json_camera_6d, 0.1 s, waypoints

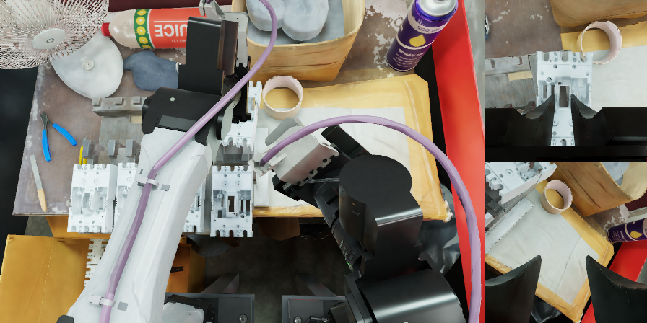R 117 -14 488, -22 -65 72, 66 -65 -38, 56. L -15 -106 587, 17 -38 91, 98 9 -15, 20. Camera 706, -7 -23 -97
{"right": {"position": [0.117, -0.014, 0.488], "rotation": [-0.717, -0.394, -0.575, 0.660, -0.648, -0.380], "gripper": 0.056}, "left": {"position": [-0.015, -0.106, 0.587], "rotation": [0.022, -0.921, -0.389, 0.985, 0.087, -0.151], "gripper": 0.020}}

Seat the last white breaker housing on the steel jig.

{"right": {"position": [0.133, -0.017, 0.493], "rotation": [-0.576, -0.609, -0.546, 0.808, -0.525, -0.267], "gripper": 0.056}, "left": {"position": [-0.023, -0.109, 0.603], "rotation": [-0.042, -0.906, -0.422, 0.997, -0.010, -0.078], "gripper": 0.000}}
